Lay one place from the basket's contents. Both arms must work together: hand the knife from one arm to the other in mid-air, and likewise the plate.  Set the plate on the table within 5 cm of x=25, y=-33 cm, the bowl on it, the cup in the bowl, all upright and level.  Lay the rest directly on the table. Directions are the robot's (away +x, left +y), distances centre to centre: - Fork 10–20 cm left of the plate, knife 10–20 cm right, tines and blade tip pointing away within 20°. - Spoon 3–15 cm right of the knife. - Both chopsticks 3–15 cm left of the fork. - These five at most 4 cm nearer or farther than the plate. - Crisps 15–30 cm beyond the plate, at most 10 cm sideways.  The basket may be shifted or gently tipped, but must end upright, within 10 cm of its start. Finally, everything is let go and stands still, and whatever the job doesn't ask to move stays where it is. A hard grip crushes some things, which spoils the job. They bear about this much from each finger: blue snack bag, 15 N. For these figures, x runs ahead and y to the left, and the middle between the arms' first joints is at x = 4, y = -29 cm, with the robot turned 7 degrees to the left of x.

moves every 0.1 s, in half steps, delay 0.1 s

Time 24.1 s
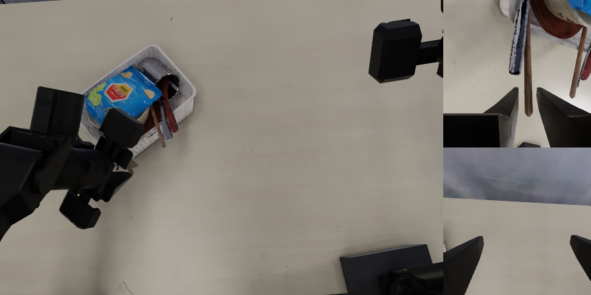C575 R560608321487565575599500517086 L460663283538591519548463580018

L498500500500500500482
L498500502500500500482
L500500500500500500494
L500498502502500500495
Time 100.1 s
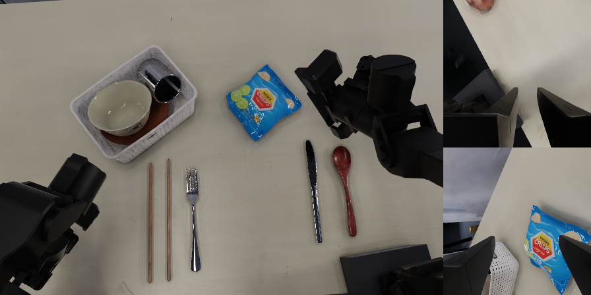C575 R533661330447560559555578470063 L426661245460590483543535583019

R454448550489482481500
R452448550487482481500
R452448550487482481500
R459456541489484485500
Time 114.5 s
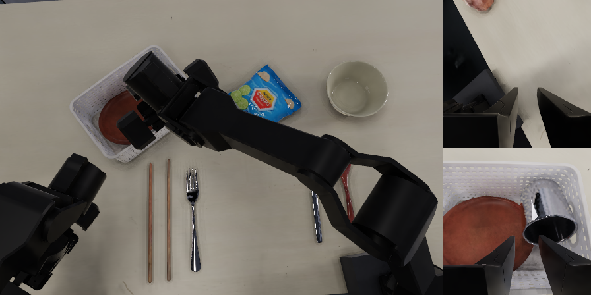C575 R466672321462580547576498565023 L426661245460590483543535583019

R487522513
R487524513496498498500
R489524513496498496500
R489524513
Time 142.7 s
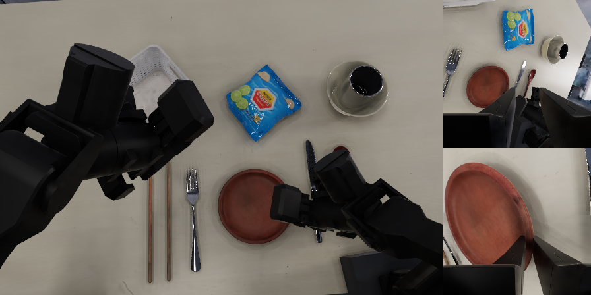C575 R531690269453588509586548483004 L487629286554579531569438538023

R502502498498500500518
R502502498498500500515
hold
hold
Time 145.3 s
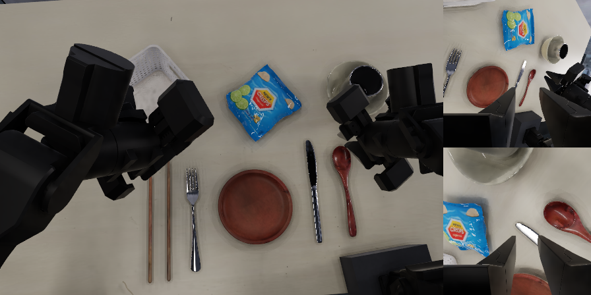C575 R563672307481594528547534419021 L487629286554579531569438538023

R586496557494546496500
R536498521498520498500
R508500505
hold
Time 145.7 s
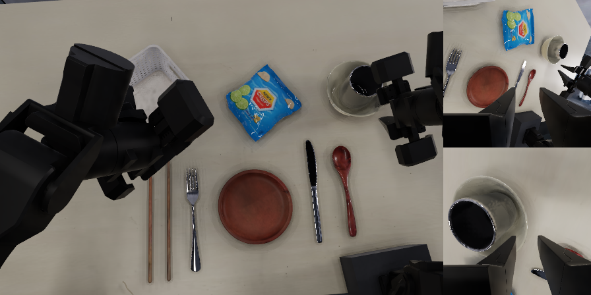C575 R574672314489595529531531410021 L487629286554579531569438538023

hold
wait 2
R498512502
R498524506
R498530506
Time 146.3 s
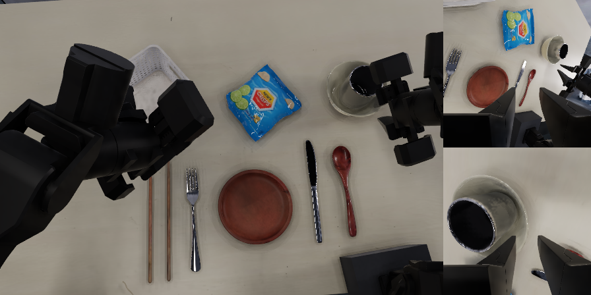C575 R574674315489595529531531410021 L487629286554579531569438538023

R498530506
R496528506
R498522506
R498522506
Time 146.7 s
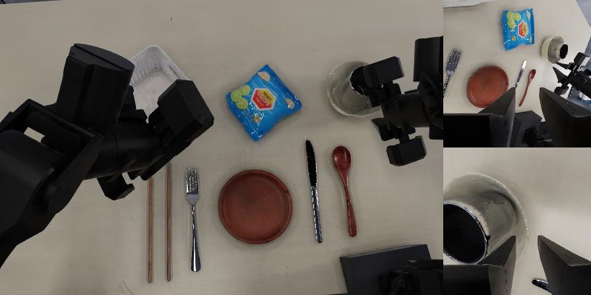C575 R573679316489595529531531410021 L487629286554579531569438538023

R497526508
R497528508
R496522504
R498510502
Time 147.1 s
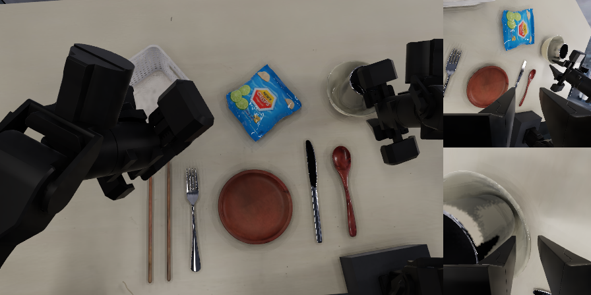C575 R572684317489595529531531410021 L487629286554579531569438538023

hold
R502502500500500500479
R502502500500500500479
R500500500500500500492
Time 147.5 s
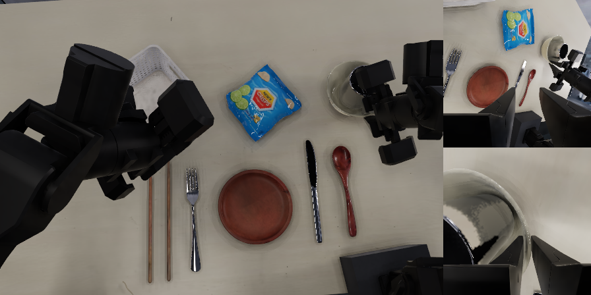C575 R572684318489595530531532410003 L487629286554579531569438538023

hold
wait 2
R500478498
R500454498
R500444500
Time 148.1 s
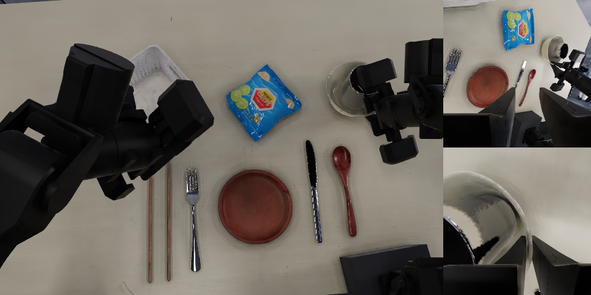C575 R573680316490596528531530410003 L487629286554579531569438538023

R500442504
R500464504
R500486502
hold
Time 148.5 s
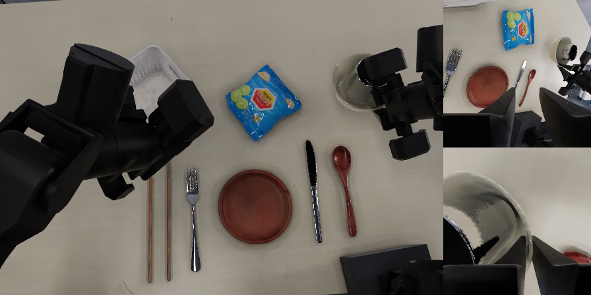C575 R573674317490595528531530410003 L487629286554579531569438538023

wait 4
R486498495500490500498
R446498476498466500498
R400500448498438498498
R366500415498412498498
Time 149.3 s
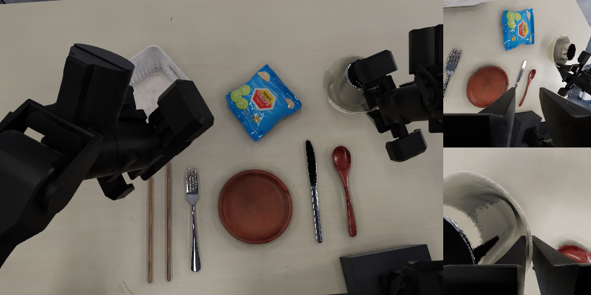C575 R563673313484596525550530418003 L487629286554579531569438538023

R357502384498396498498
R366502365498388500498
R389502357498390502498
R418502365500402504498
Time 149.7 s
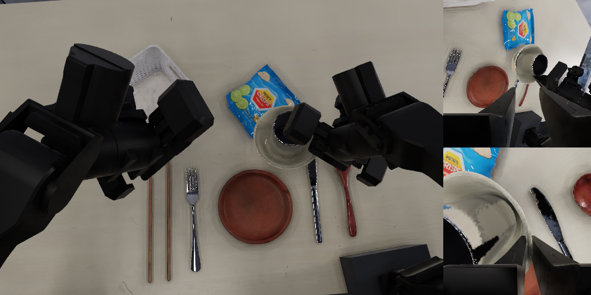C575 R536673288471596506592529474003 L487629286554579531569438538023

R449502388500424504498
R474502428500454502498
R490500471500482500498
R500500494
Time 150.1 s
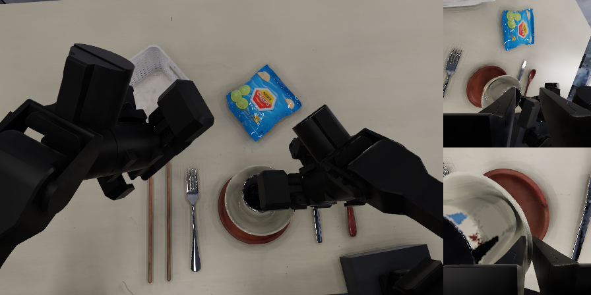C575 R528673273469595495595531509003 L487629286554579531569438538023

hold
hold
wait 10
R498512504
R496524506
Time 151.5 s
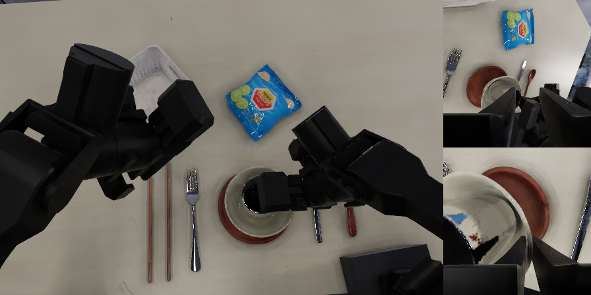C575 R528674273469595495595531509003 L487629286554579531569438538023

R496528506
R498526504
R500528500
R500518500
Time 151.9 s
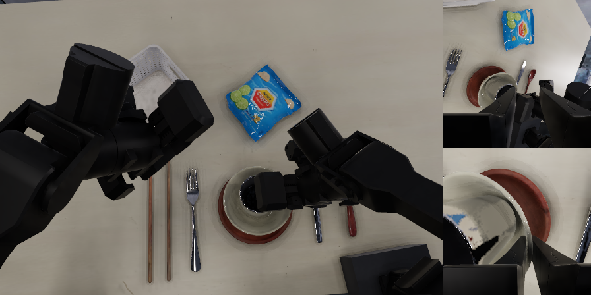C575 R528679274469595495595531509003 L487629286554579531569438538023

R500508500
R500500500500500500522
R500500500500500500522
R500500500500500500518
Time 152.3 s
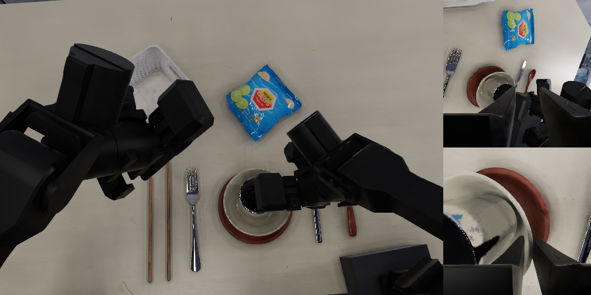C575 R528680274469595495595531509026 L487629286554579531569438538023

hold
hold
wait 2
R510468501
R520434504
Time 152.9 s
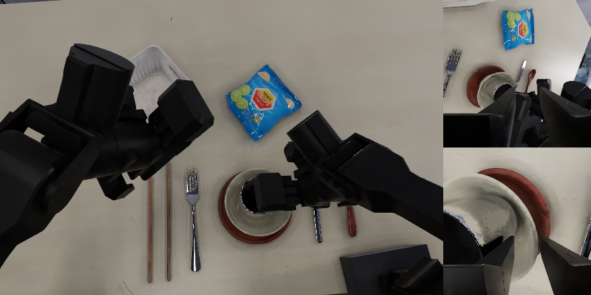C575 R529676274469595495594531509024 L487629286554579531569438538023

R523406510502504502500
R525398512502508502500
R522392520502512502500
R520392522500514500500
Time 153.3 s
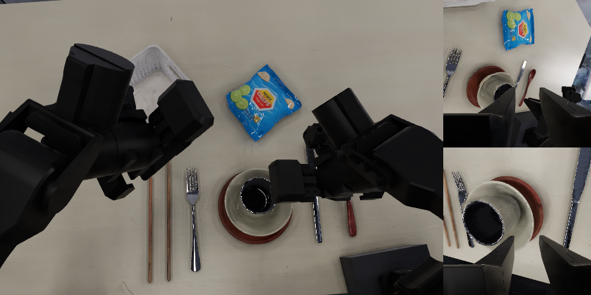C575 R533658276468595497595532505024 L487629286554579531569438538023

R517404519502512500500
R515418515502510502500
R509456509500506502500
R504486504
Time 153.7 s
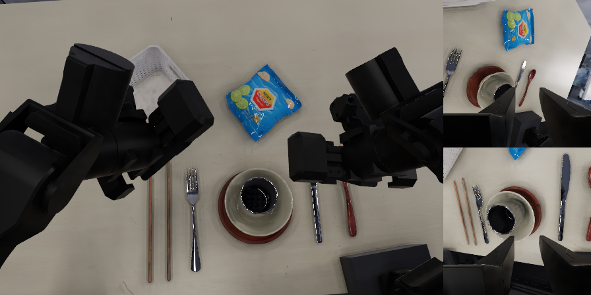C575 R536642279467594500594533498024 L487629286554579531569438538023

hold
hold
hold
hold
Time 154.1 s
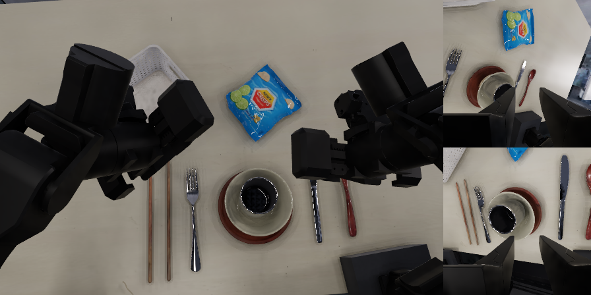C575 R536643279467594500594533498024 L487629286554579531569438538023

hold
hold
hold
hold
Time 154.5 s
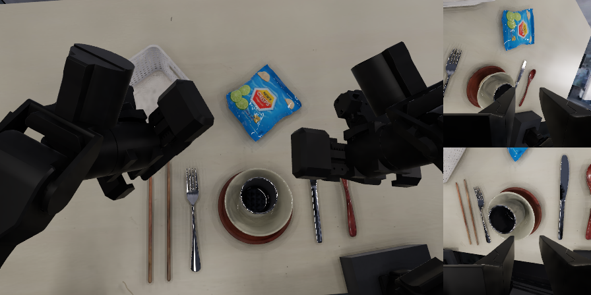C575 R536643280467594500594533498024 L487629286554579531569438538023

hold
hold
hold
hold
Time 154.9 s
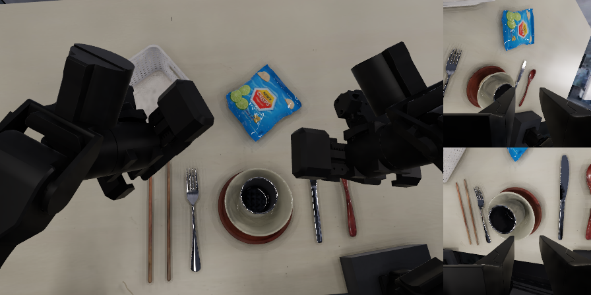C575 R536643280467594500594533498024 L487629286554579531569438538023

done
